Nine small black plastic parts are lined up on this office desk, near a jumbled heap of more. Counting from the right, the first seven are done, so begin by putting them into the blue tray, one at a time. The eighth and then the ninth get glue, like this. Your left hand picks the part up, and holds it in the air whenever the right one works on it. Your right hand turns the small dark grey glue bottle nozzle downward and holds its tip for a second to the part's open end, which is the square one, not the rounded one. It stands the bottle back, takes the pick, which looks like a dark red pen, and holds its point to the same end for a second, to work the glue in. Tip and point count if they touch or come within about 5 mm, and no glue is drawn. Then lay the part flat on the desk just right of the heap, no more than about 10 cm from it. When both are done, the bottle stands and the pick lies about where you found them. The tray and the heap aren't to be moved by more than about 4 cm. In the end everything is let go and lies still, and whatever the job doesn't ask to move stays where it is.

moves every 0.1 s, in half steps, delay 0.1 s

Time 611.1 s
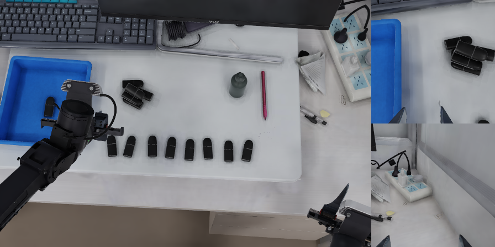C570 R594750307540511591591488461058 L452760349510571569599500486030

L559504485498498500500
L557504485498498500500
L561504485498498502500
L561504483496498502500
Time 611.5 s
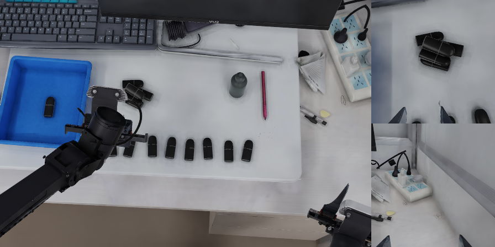C570 R594750307540511591591488461058 L465761345512573568599499484030

L559504485
L561504485498496502500
L557506483
L557504483498498502500
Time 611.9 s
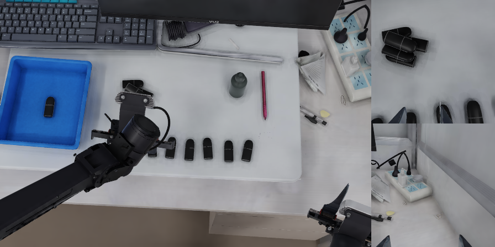C570 R594750307540511591591488461058 L478762342512574566599499483030

L559504485
L559504485498498502500
L559504485
L561504485498498504500
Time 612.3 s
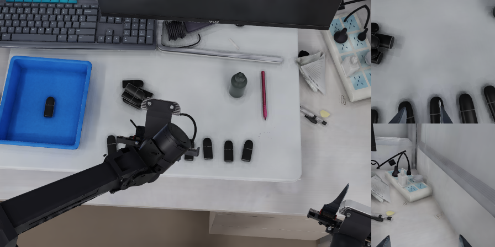C570 R594750307540511591591488461058 L491763338513576564598498482030

L557504485
L557506485498500504500
L559504485
L557504485498498502500
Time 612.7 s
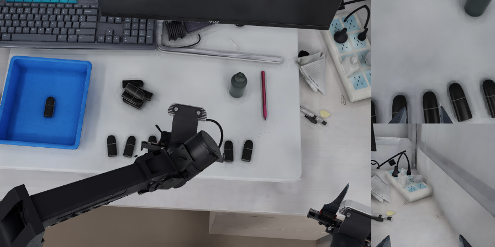C570 R594750307540511591591488461058 L505764335514577562598498480030

L557504483498498502500
L559504485498498504500
L557504485
L555506483500500504500
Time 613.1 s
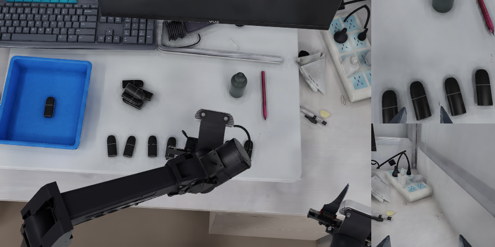C570 R594750307540511591591488461058 L518766332515579560598497479030

L549504488
L545502488500500504500
L531502491
L522504496
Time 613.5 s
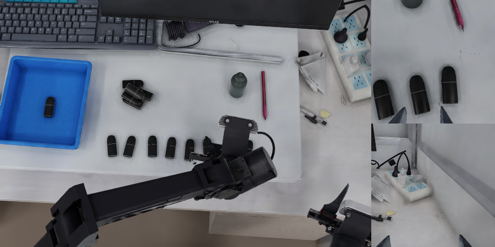C570 R594750307540511591591488461058 L529767329516580558597497478030

L518506499
L516506499502498504500
L512504499
L508502501
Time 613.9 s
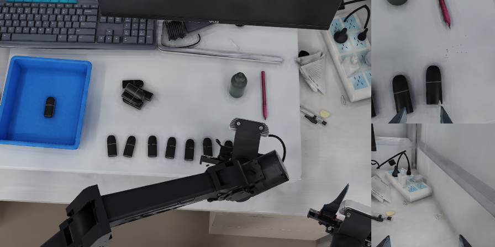C570 R594750307540511591591488461058 L534768328515580558597497478030

L506502502
L506502500502500504500
L502504502
L498506504
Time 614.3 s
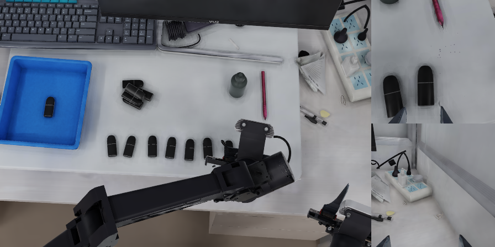C570 R594750307540511591591488461058 L536769328515581557597498478030

L496504504
L496500504
L496498504
L496498504
